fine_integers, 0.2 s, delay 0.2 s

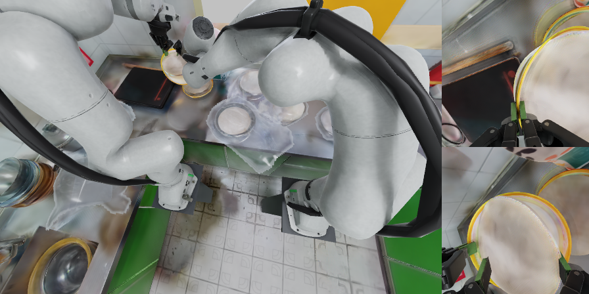R 570 357 413, 46 54 -71, -29 -66 -69, 88. L 618 477 431, 9 21 -97, -38 -89 -23, 6. Camera -91 10 924, 37 14 -92, 16 -98 -9
57031,35673,41308,-23298,5827,-4395,8760,61843,47679,43069,-28535,5860,-692,558

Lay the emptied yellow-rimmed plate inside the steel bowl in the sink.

60748,36999,40109,-23089,6155,-4746,8760,65644,48000,44133,-27398,5933,-1035,0
